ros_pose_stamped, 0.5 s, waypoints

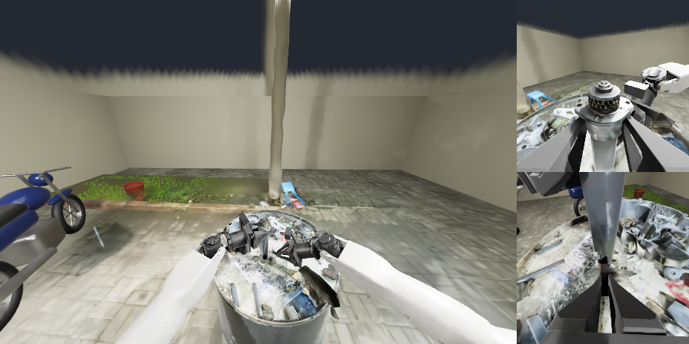R 604 -35 65, 30 80 -51, 94 -35 0, 11. L 627 30 175, 42 -91 2, -91 -42 -1, 47. Base. Camera 143 60 608, 94 -1 -34, -1 -100 0
right_pose: {position: {x: 0.6039, y: -0.0347, z: 0.0646}, orientation: {x: -0.714, y: -0.497, z: -0.406, w: 0.280}}
right_gripper: {position: 0.0108}
left_pose: {position: {x: 0.6270, y: 0.0302, z: 0.1755}, orientation: {x: 0.587, y: -0.380, z: 0.604, w: 0.382}}
left_gripper: {position: 0.0466}
base: {forward: 0.0000, left: 0.0000, turn_left: 0.000}

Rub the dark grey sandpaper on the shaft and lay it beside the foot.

right_pose: {position: {x: 0.6020, y: -0.0324, z: 0.0653}, orientation: {x: -0.713, y: -0.499, z: -0.403, w: 0.283}}
right_gripper: {position: 0.0000}
left_pose: {position: {x: 0.6299, y: 0.0329, z: 0.1726}, orientation: {x: 0.593, y: -0.378, z: 0.604, w: 0.375}}
left_gripper: {position: 0.0008}
base: {forward: -0.0001, left: 0.0001, turn_left: 0.000}
